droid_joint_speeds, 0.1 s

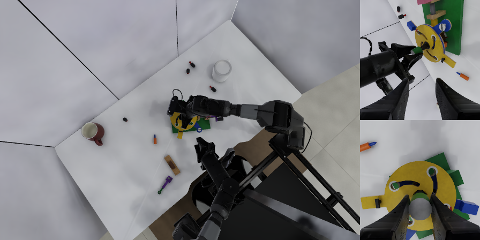R joints 41 123 -102 -2 58 5, 389 1 138, 23 16 -96, 58 -82 0, 27. L joints -77 87 -45 78 54 -2, 241 39 213, 84 -17 -52, -39 49 -78, 36. Camera 240 140 1022, 15 -12 -98, -63 -78 0

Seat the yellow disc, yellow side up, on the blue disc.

[0.00, 0.02, 0.05, 0.00, -0.07, 0.00, 0.84, 0.00, 0.00, 0.00, 0.00, 0.00, 0.00, 0.64]
